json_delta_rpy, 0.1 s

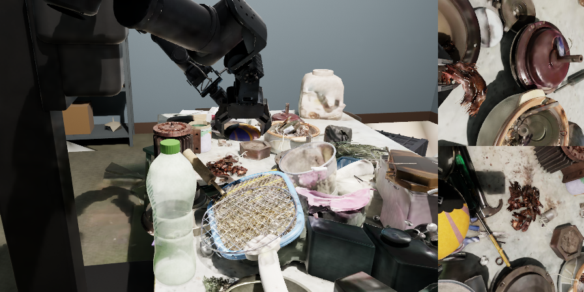R 334 -281 202, 9 50 -86, 98 -17 0, 87. L 438 254 96, 66 -6 -75, -1 -100 6, 21. Camera 133 -1102 476, 16 92 -34, 99 -17 1

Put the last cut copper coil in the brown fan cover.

{"right": {"grip": 0.43}, "left": {"position": {"x": -7.9, "y": 21.8, "z": 0.5}, "rotation": {"roll": 0.9, "pitch": 0.9, "yaw": 4.5}, "grip": 0.13}}
